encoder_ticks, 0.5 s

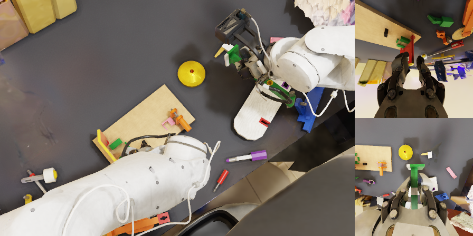R joints 19 -15 -24 -123 3 38 45, 421 -280 177, 49 9 -87, 17 -99 0, 17. L joints -25 -96 44 -98 27 -31 -62, 382 64 100, 39 32 -87, -64 77 0, 18. Camera 208 46 1001, 22 -15 -96, -56 -83 0
2265,1881,1772,644,2087,2482,2557,17,1768,960,2544,930,2351,1701,1346,18

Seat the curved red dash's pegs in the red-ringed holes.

2265,1881,1772,644,2087,2482,2557,0,1799,968,2549,954,2376,1685,1348,18
